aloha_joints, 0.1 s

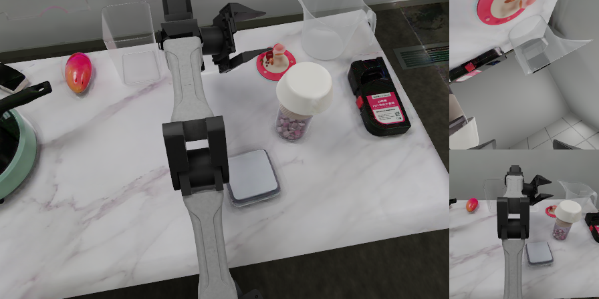R joints -20 146 141 -49 68 -97, 455 -354 216, -12 -94 -31, 84 -26 48, 73. Camera -7 -1 804, 39 -22 -89, -49 -87 0
[-0.354, 2.544, 2.454, -0.859, 1.183, -1.699, 0.99]

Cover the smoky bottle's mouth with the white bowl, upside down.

[-0.353, 2.564, 2.462, -0.863, 1.180, -1.687, 1.00]
